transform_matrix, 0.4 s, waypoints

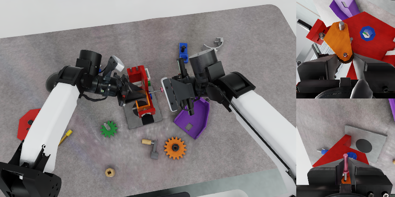R 420 -115 185, 42 44 -79, -86 -9 -51, 8. L 416 -19 186, -15 -89 -43, 86 10 -51, 27. Camera 162 1 748, 38 -6 -92, -16 -99 0
right matrix: 0.293 -0.857 0.424 0.420 -0.896 -0.091 0.436 -0.115 -0.334 -0.508 -0.794 0.185; gripper: 0.008
left matrix: -0.495 0.856 -0.150 0.416 0.447 0.103 -0.889 -0.019 -0.745 -0.507 -0.434 0.186; gripper: 0.027

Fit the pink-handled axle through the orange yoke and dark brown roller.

right matrix: 0.292 -0.856 0.426 0.420 -0.896 -0.089 0.436 -0.110 -0.335 -0.509 -0.793 0.184; gripper: 0.000
left matrix: -0.488 0.859 -0.153 0.416 0.446 0.095 -0.890 -0.022 -0.750 -0.503 -0.430 0.186; gripper: 0.000
